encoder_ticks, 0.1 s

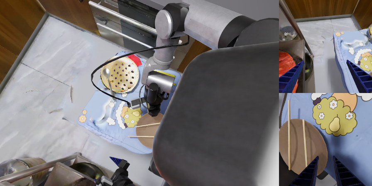R joints -58 -33 119 -81 -47 14 -30, 156 -96 55, -6 37 -93, 55 -76 -34, 35. L joints 41 15 -15 -115 10 12 94, 233 218 205, 79 -12 -60, -15 -99 1, 103. Camera 166 16 1093, 8 -17 -98, -90 -43 0
1392,1670,3407,1123,1508,2208,1702,35,2515,2223,1879,740,2163,2186,3121,103

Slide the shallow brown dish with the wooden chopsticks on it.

1414,1706,3407,1188,1452,2188,1647,36,2515,2223,1879,740,2163,2186,3121,103
